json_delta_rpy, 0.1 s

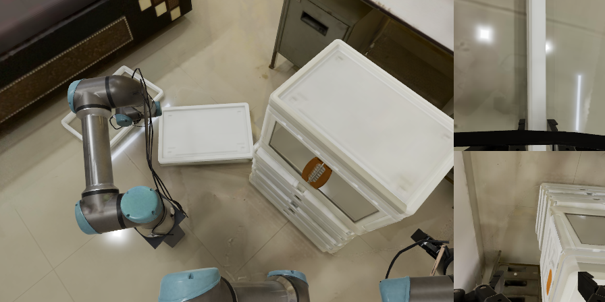R 378 -371 837, 49 -1 -87, 1 100 0, 87. L 302 933 40, -1 10 -99, -8 99 10, 29. Camera -7 -60 1572, 31 27 -91, 66 -75 0

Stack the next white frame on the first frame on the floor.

{"left": {"position": {"x": 0.4, "y": -0.1, "z": 14.2}, "grip": 0.58}}
